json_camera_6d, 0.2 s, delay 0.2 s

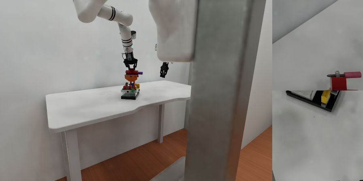R 197 -111 1046, -21 96 17, -25 -22 94, 33. L -30 -152 944, 11 64 76, 98 6 -19, 28. Camera 273, 0 -97 -24
{"right": {"position": [0.197, -0.111, 1.046], "rotation": [-0.947, -0.156, -0.282, -0.245, -0.221, 0.944], "gripper": 0.033}, "left": {"position": [-0.030, -0.152, 0.944], "rotation": [0.168, -0.766, 0.621, 0.980, 0.059, -0.191], "gripper": 0.028}}

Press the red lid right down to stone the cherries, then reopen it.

{"right": {"position": [0.197, -0.111, 1.046], "rotation": [-0.947, -0.157, -0.282, -0.244, -0.220, 0.944], "gripper": 0.034}, "left": {"position": [-0.041, -0.118, 0.903], "rotation": [0.143, -0.842, 0.520, 0.981, 0.052, -0.186], "gripper": 0.021}}
